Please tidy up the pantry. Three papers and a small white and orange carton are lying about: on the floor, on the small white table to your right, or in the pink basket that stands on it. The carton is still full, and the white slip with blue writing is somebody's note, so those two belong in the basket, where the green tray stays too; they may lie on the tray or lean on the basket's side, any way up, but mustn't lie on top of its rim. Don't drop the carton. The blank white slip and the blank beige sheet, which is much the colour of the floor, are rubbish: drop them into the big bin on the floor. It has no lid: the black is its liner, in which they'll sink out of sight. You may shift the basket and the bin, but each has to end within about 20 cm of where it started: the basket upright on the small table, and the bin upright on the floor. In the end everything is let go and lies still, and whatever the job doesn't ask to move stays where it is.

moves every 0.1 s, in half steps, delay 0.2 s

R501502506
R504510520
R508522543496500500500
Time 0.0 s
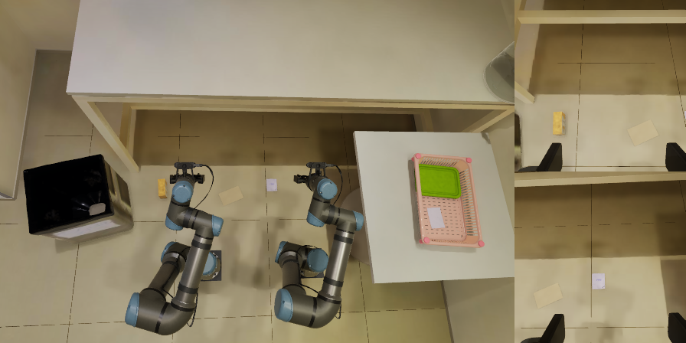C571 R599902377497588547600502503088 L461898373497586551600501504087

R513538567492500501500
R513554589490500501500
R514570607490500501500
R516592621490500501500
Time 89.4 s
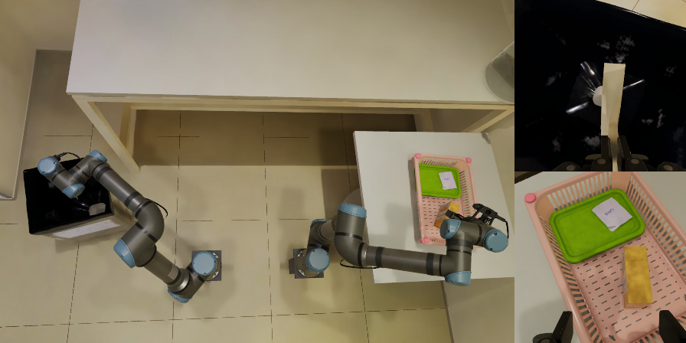C571 R747853321524587544588501452076 L310943372484598508582509556008

hold
hold
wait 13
L500500500500500500540
L500500498500500500540
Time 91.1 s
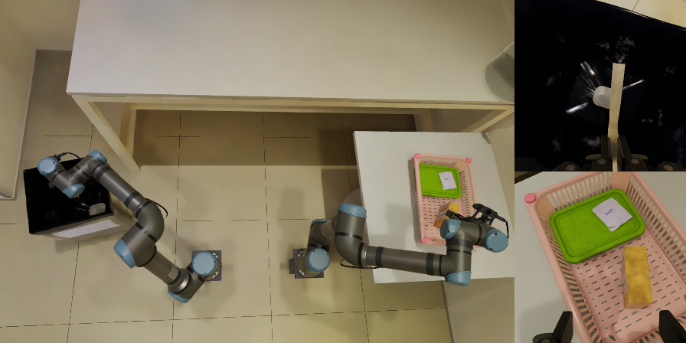C571 R747853321524587544588501452076 L310943372484598508582509556008

L500500500500500500540
L500500500500500500531
L500500500500500500519
L500500500500500500507
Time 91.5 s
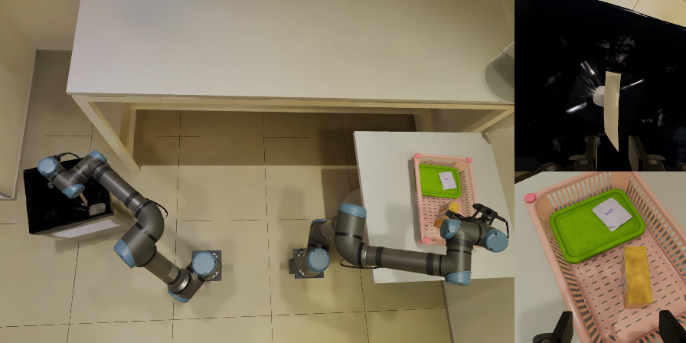C571 R747853321524587544588501452076 L310943371484598508582509556043

hold
hold
hold
hold
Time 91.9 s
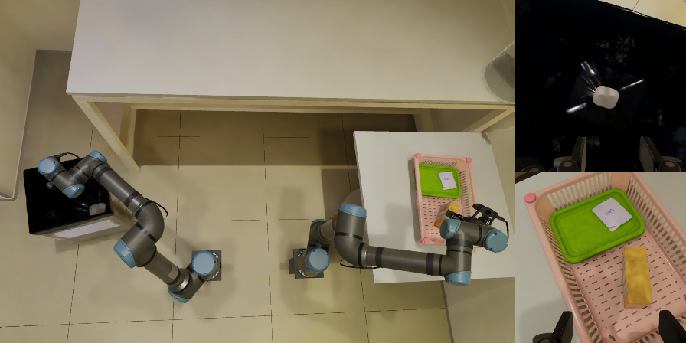C571 R747853321524587544588501452076 L310943371484598508582509556050

hold
hold
hold
hold
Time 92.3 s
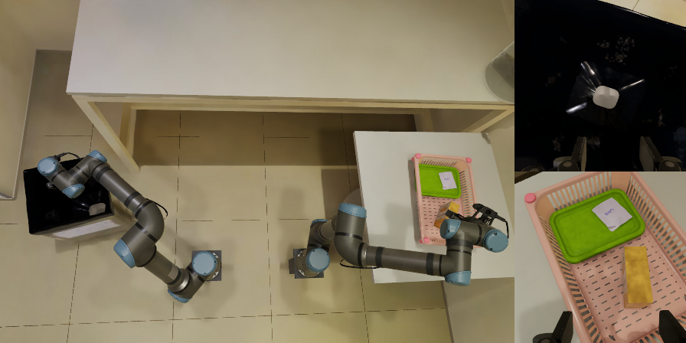C571 R747853321524587544588501452076 L310943371484598508582509556050

hold
hold
hold
hold
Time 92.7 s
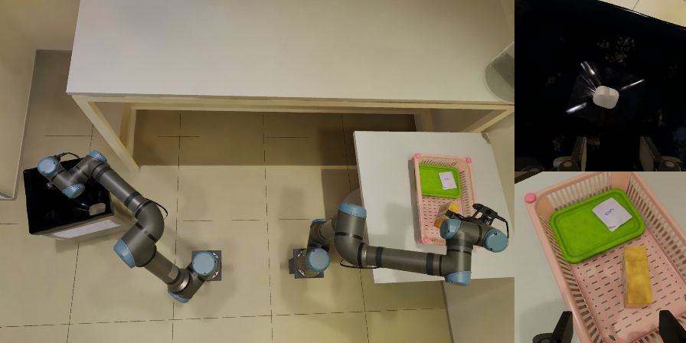C571 R747853321524587544588501452076 L310943371484598508582509556050

hold
hold
hold
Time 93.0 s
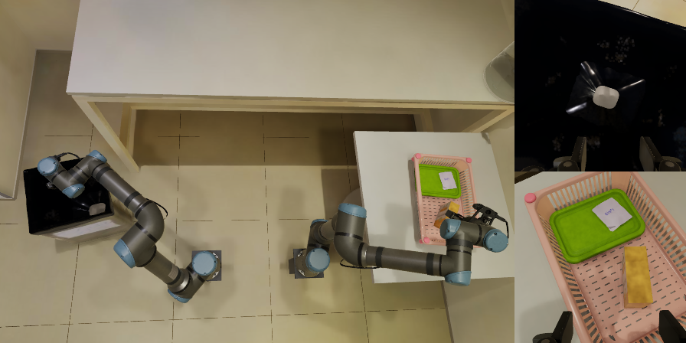C571 R747853321524587544588501452076 L310943371484598508582509556050

hold
hold
hold
hold
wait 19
done
